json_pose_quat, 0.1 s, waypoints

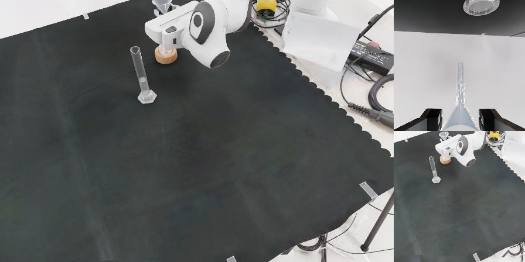R 463 -164 188, 19 -98 9, 98 19 0, 35. Camera 750 701 748, -23 -54 -80, -89 45 -4
{"arm": {"position": [0.463, -0.164, 0.188], "rotation": [0.569, 0.430, 0.521, -0.469], "gripper": 0.035}}

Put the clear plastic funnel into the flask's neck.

{"arm": {"position": [0.477, -0.166, 0.157], "rotation": [0.583, 0.434, 0.504, -0.467], "gripper": 0.032}}
